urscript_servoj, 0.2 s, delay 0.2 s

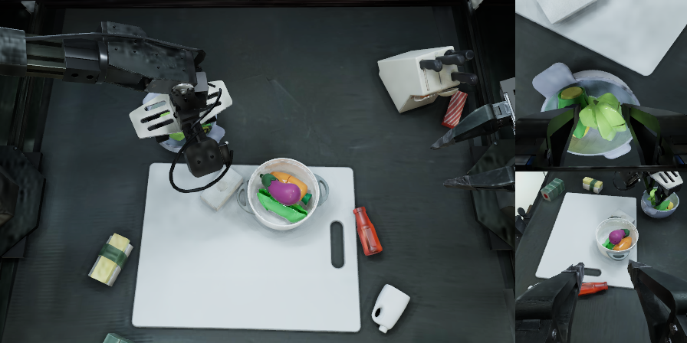R joints 1 -68 62 6 32 -6, -23 -231 237, -9 89 -45, 100 10 0, 42. L joints 14 13 18 8 66 75, 119 130 55, 10 15 -98, -42 90 10, 44. Camera -225 13 761, 35 -2 -94, -2 -100 1
servoj([0.0241, -1.1938, 1.0841, 0.1106, 0.5662, -0.1095]) # right
rq_move(78) # right
servoj([0.2434, 0.2348, 0.3115, 0.1422, 1.1522, 1.3043]) # left
rq_move(69) # left

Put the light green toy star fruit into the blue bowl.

servoj([0.2433, 0.2353, 0.3088, 0.1415, 1.1551, 1.3043]) # left
rq_move(6) # left
